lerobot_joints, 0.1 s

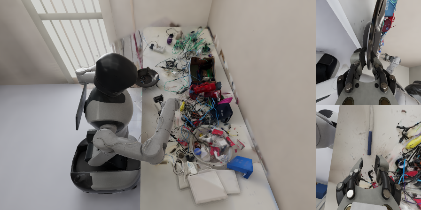R joints 24 -67 -8 -96 12 -39 65, 343 43 105, -15 38 -91, 93 37 1, 34. L joints 158 -73 -155 -108 -53 -8 -68, 128 509 59, 88 -32 -36, 34 -12 93, 9. Camera 270 -693 1184, 3 61 -80, 100 -4 0
{"right_j1.pos": 23.8, "right_j2.pos": -66.7, "right_j3.pos": -7.5, "right_j4.pos": -96.2, "right_j5.pos": 11.7, "right_j6.pos": -39.1, "right_j7.pos": 65.0, "right_grip.pos": 28, "left_j1.pos": 158.5, "left_j2.pos": -73.4, "left_j3.pos": -155.4, "left_j4.pos": -107.6, "left_j5.pos": -53.3, "left_j6.pos": -7.8, "left_j7.pos": -67.7, "left_grip.pos": 7}

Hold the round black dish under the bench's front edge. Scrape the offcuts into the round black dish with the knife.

{"right_j1.pos": 23.8, "right_j2.pos": -66.7, "right_j3.pos": -7.5, "right_j4.pos": -96.2, "right_j5.pos": 11.7, "right_j6.pos": -39.1, "right_j7.pos": 65.0, "right_grip.pos": 28, "left_j1.pos": 154.8, "left_j2.pos": -68.8, "left_j3.pos": -154.9, "left_j4.pos": -106.5, "left_j5.pos": -52.3, "left_j6.pos": -4.5, "left_j7.pos": -64.7, "left_grip.pos": 0}
